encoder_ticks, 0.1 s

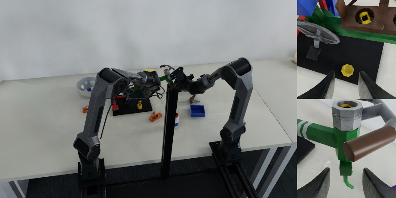R joints 28 94 -34 19 -26 -29, 380 -136 138, 83 25 -50, 43 -87 26, 40. L joints -54 114 -76 39 52 -93, 339 40 101, 50 17 -85, 30 -96 -2, 29. Camera -688 184 1000, 74 -13 -66, -16 -99 2
2363,3116,1659,2264,1754,1717,40,1437,3343,1184,2497,2635,993,29

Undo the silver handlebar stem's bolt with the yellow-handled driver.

2358,3137,1645,2247,1745,1733,40,1451,3357,1187,2502,2606,991,30
